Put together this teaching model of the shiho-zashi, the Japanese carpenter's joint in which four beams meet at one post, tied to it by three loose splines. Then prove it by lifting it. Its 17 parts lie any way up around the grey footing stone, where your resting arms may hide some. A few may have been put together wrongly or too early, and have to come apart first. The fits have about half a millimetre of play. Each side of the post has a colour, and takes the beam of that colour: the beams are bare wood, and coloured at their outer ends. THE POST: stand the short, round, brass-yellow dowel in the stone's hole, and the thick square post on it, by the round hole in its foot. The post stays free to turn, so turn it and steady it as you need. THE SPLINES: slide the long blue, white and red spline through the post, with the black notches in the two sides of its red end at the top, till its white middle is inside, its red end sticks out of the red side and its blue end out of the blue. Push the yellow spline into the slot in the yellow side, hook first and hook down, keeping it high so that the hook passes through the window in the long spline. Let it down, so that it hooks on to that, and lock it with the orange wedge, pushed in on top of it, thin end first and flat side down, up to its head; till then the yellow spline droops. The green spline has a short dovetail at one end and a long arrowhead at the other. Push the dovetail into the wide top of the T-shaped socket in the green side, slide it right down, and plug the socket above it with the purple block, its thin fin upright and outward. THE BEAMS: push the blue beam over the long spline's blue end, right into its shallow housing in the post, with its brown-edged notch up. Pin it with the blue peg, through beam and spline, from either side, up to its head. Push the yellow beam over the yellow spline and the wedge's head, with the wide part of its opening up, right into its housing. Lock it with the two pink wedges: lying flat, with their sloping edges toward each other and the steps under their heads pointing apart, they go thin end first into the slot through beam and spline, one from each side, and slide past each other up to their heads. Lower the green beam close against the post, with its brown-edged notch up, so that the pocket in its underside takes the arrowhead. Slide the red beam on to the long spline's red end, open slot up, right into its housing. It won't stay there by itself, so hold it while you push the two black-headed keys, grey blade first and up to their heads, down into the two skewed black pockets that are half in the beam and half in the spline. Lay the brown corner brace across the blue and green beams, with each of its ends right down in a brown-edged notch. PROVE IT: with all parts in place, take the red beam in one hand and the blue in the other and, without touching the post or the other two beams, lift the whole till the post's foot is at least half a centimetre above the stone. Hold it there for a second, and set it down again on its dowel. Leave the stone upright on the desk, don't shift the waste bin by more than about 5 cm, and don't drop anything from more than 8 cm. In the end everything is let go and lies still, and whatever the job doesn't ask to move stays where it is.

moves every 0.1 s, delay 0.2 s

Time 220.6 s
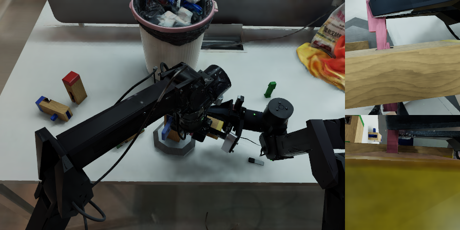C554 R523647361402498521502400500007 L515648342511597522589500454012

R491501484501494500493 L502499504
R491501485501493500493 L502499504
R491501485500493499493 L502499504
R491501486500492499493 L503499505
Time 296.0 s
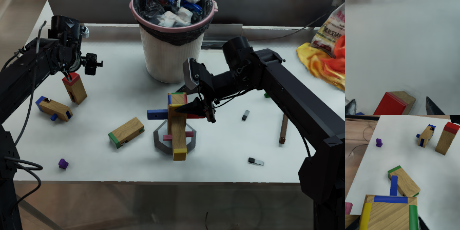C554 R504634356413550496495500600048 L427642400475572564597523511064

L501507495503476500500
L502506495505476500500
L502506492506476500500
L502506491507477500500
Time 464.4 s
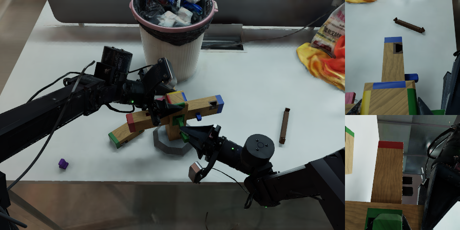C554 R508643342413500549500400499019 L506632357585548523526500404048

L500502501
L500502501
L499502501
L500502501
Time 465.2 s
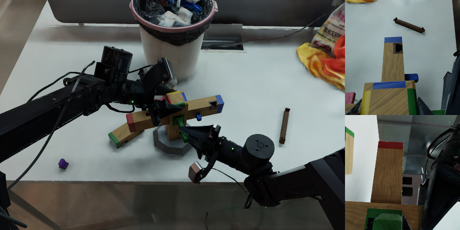C554 R507643342413500549500400499019 L506632357585548523526500404048

R500501504 L500502501
R500501506 L500502501
R499501506 L500502501
R499502506 L500502501
R500504505 L500502501
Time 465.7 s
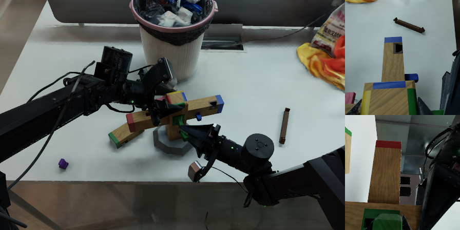C554 R507642343413498548501400497019 L506632357585548523526500404048

R501504504 L500502501
R501504505 L499502501
R501504505 L500502501
R501504505 L500502501
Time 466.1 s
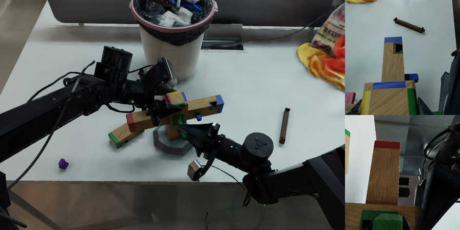C554 R507642343412498548501400497019 L506632357585548523526500404048

R502504505 L499502501
R502504505 L500502501
R502503505 L500502501
R502503505 L500502501
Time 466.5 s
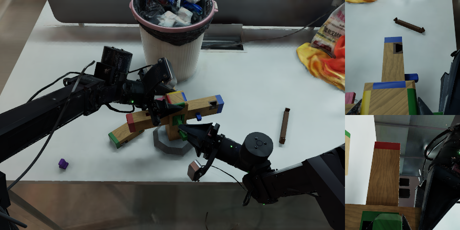C554 R506642343412498547501400497019 L506632357585548523526500404048

R502503504 L500502501
R502503504 L500502501
R502503504 L500502501
R502503504 L500502501
R502502501499502500490 L500502501
R502502498499501500490 L500502501
R502502498 L500502501
R502501497 L500502501
R502500495 L500502501
R502499495 L500502501
R501498495 L500502501
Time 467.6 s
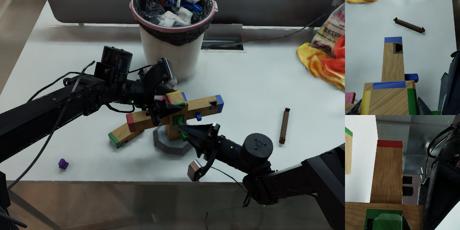C554 R507644343413499549501400499019 L506632357585548523526500404048

R499496494 L500502501
R499496494 L500502501
R499496494 L500502501
R499496494 L500502501
R498495495 L500502501
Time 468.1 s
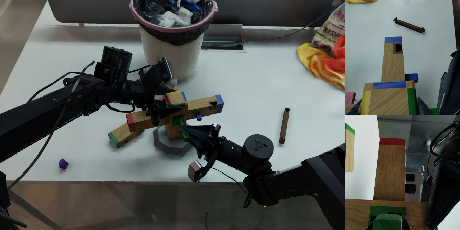C554 R508644343413500550501400500019 L506632357585548523526500404048

R498496496 L500502501
R499498497 L500502501
R499499498 L500502501
L500502501
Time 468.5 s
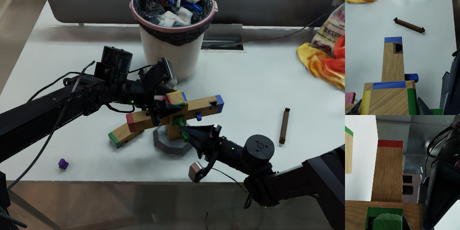C554 R508644342413499549501400499019 L506632357585548523526500404048

L500502501
L500502501
L500502501
L500502501
L500502501
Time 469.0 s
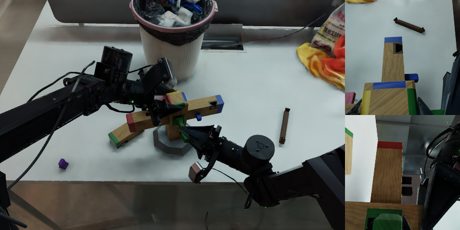C554 R508643342412498548501400499019 L506632357585548523526500404048

L500502501
L500502501
L500502501
L499502501
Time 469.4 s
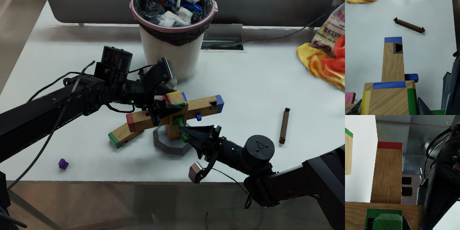C554 R508643342412498548501400498019 L506632357585548523526500404048

L500502501
L500502501
L500502501
R500501501499501499490 L500502501
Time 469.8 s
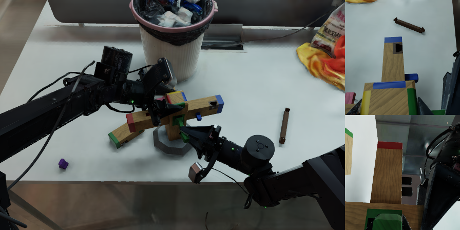C554 R508643342412498548501400498019 L506632357585548523526500404048

R500501503 L500502501
R500502505 L500502501
R500502506 L500502501
R500503506 L500502501
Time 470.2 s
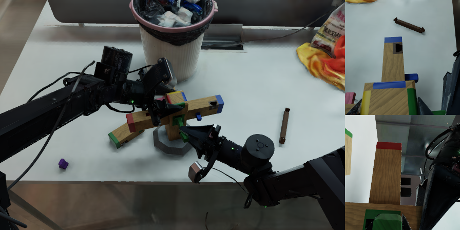C554 R507643342412499548501400498019 L506632357585548523526500404048

R500505506 L500502501
R501505505 L500502501
R502505505 L500502501
R502505505 L500502501
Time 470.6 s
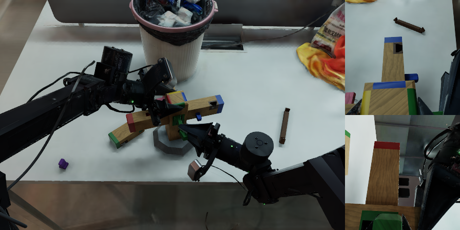C554 R507642343412498547501400498019 L506632357585548523526500404048

R502505505 L500502501
R502505505 L500502501
R502505505 L500502501
R503504505 L500502501
R502504505 L500502501
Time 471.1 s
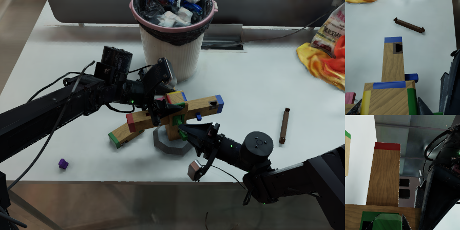C554 R506642343411498546501400498019 L506632357585548523526500404048

R502504504 L500502501
R502504504 L500502501
R502504504 L500502501
R502503505 L500502501
R502503504 L500502501
R502503504 L500502501
R502503504 L500502501
R502503504 L500502501
R502503504 L500502501
R502502501499502500490 L500502501
R502501498 L500502501
R502501498499501500490 L500502501
R502500497 L500502501
R502498495500500500490 L500502501
R501498495 L500502501
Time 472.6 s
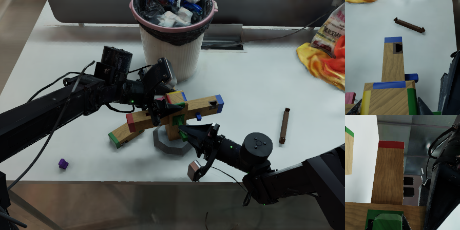C554 R507644343412500548500400499019 L506632358585548523527500404048

R500497495 L500502501
R499495494502498501490 L500502501
R499495494502498501490 L500502501
R499494494502498501490 L500502501
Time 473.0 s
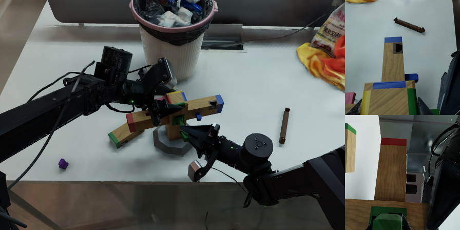C554 R508645343413501550499400501019 L506632358585548523527500404048

R498494494502497501490 L500502501
R498496495502497501490 L500502501
R498498496 L500502501
R499499498 L500502501
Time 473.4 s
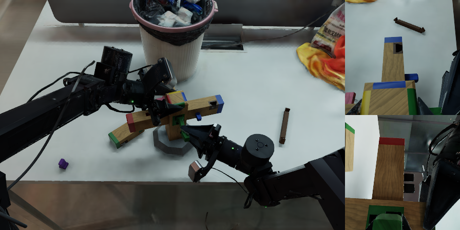C554 R508644343413500550500400499019 L506632358585548523526500404048

L500502501
L500502501
L500502501
L500502501
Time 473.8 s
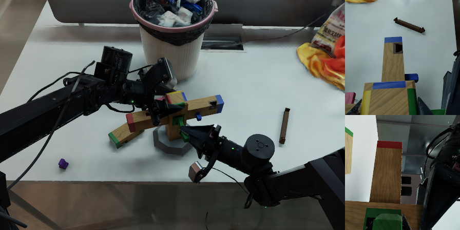C554 R508643342413499548500400499019 L506632358585548523526500404048

L500502501
L500502501
L500502501
L500502501
L500502501
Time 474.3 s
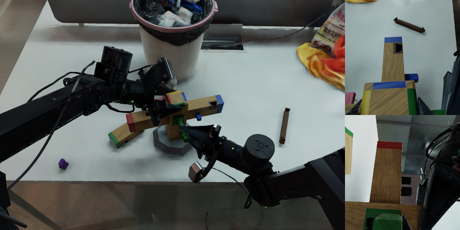C554 R508643342412499548500400499019 L506632358585548523526500404048

L500502501
L500502501
L500502501
L500502501
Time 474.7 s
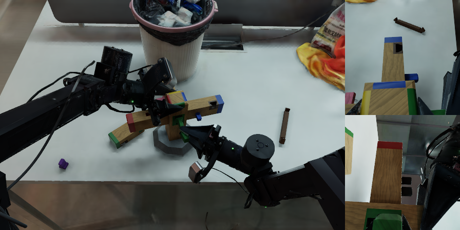C554 R508643342412499548500400499019 L506632358585548523526500404048

L500502501
R500501501 L500502501
R500502503 L500502501
R500501504 L500502501
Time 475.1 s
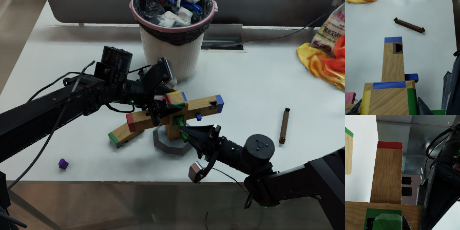C554 R507643342412499548500400499019 L506632357585548523526500404048

R499500505 L500502501
R499500504 L500502501
R499501504 L500502501
R500501504 L500502501
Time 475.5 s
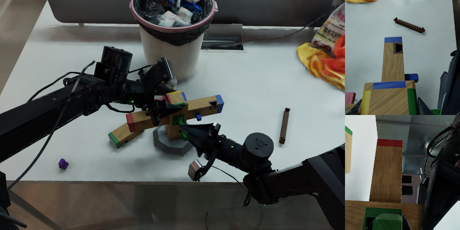C554 R507643343412499548501400498019 L506632358585548523526500404048

R499501503 L500502501
R499501503 L500502501
R499501503 L500502501
R499501503 L500502501
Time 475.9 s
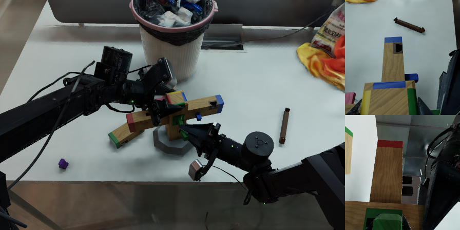C554 R507643344412499547501400498019 L506632358585548523526500404048

R499501503 L500502501
R499501503 L500502501
R499501503 L500502501
R499501503 L500502501
R500501503 L500502501
R500501503 L500502501
R499501503 L500502501
R499501503 L500502501
R500501503 L500502501
R500501499 L500502501
R500500499 L500502501
L500502501
L500502501
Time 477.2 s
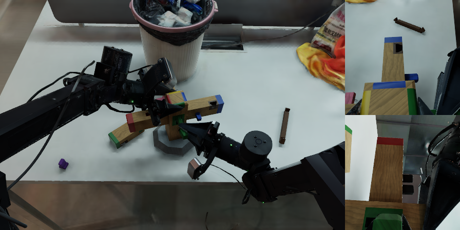C554 R507643344412499548500400499019 L506632358585548523526500404048

L500502501
L500502501
L500502501
L500502501
R500499500 L500502501
L500502501
L500502501
L500502501
L500502501
L500502501
L500502501
L500502501
L500502501
L500502501
L500502501
L500502501
L500502501
L500502501
R500500501 L500502501
R499500502 L500502501
R499500502 L500502501
R498500502 L500502501
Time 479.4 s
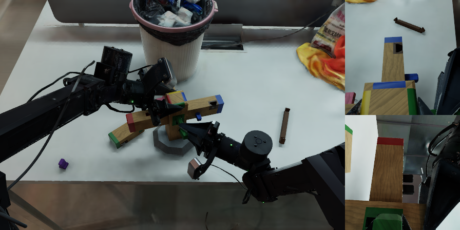C554 R507643345412499548500400499019 L506632358585548523526500404048

R498501503 L500502501
R498501503 L500502501
R499503501 L500502501
R499505500 L500502501
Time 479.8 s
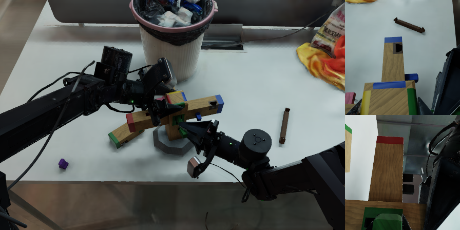C554 R507643345412499548500400499019 L506632358585548523526500404048

R499506500 L500502501
R499508500 L500502501
R499507500 L500502501
R499507500 L500502501
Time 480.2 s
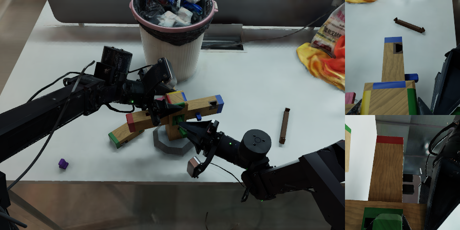C554 R507643346412498548501400497019 L506632358585548523526500404048

R499507500 L500502501
R499507500 L500502501
R499507500 L500502501
R499507500 L500502501
R499507500 L500502501
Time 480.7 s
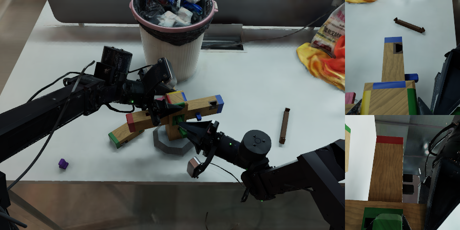C554 R507644346412497548501400497019 L506632358585548523526500404048

R499506500497501499490 L500502501
R499506500497501499490 L500502501
R500506500497501499490 L500502501
R500506500497501499490 L500502501
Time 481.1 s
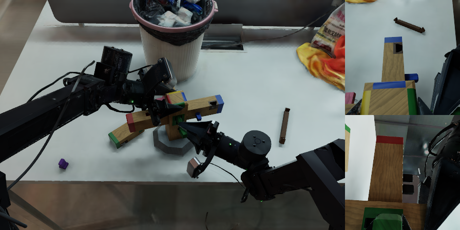C554 R507644346412497548501400496019 L506632358585548523526500404048

R499505500 L500502501
R500504500 L500502501
R500504500 L500502501
R500504500 L500502501
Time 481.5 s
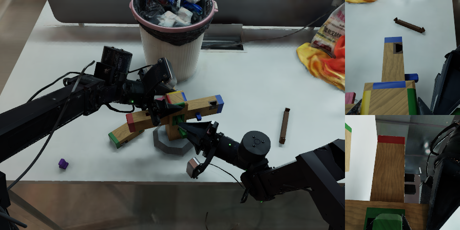C554 R507644346413498549501400497019 L506632358585548523526500404048

R500504500 L500502501
R500504500 L500502501
R500504500 L500502501
R500504500 L500502501
R500504500 L500502501
R500504500 L500502501
R500504500 L500502501
R499504500 L500502501
R499504500 L500502501
R498503500 L500502501
R498504500 L500502501
R498504499 L500502501
R498503499 L500502501
R499503500 L500502501
R500503500 L500502501
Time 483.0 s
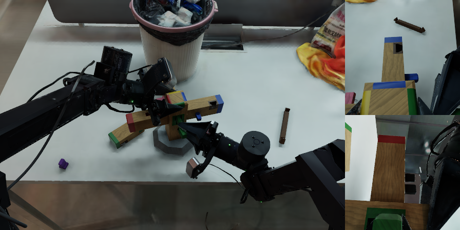C554 R506644346413498549501400497019 L506632358585548523527500404048

R501503500 L500502501
R502503500 L500502501
R502503500 L500502501
R502499500 L500502501
R502493500503499501490 L500502501
R502493500503499501490 L500502501
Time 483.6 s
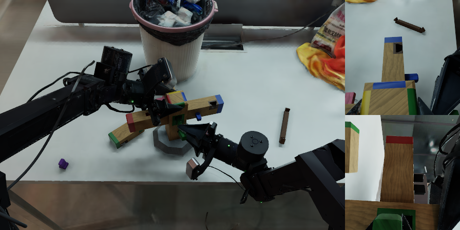C554 R506647346413502549499400502019 L506632358585548523526500404048

R501493500503499501490 L500502501
R499493500503499501490 L500502501
R499494500503499501490 L500502501
R499494500503500501490 L500502501
R500496500 L500502501
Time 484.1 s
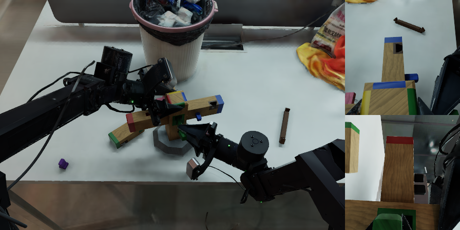C554 R507647346413501549499400501019 L506632357585548523526501404048

R499497500 L500502501
L500502501
L500502501
L500502501
